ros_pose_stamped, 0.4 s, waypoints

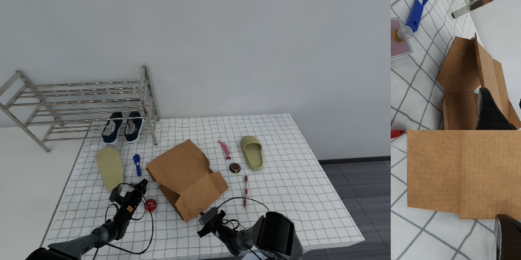R 216 -61 26, 65 49 -58, 60 -80 0, 0. L 323 202 135, 91 -25 -33, 19 -46 87, 34. Camera -73 -9 926, 67 -3 -74, -4 -100 1
right_pose: {position: {x: 0.2160, y: -0.0610, z: 0.0262}, orientation: {x: -0.843, y: -0.284, z: -0.432, w: 0.145}}
right_gripper: {position: 0.0000}
left_pose: {position: {x: 0.3225, y: 0.2016, z: 0.1354}, orientation: {x: 0.734, y: 0.356, z: 0.435, w: 0.381}}
left_gripper: {position: 0.0341}

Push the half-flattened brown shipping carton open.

right_pose: {position: {x: 0.2190, y: -0.0574, z: 0.0291}, orientation: {x: -0.839, y: -0.282, z: -0.441, w: 0.147}}
left_pose: {position: {x: 0.3407, y: 0.1830, z: 0.1211}, orientation: {x: 0.704, y: 0.392, z: 0.416, w: 0.422}}
left_gripper: {position: 0.0344}
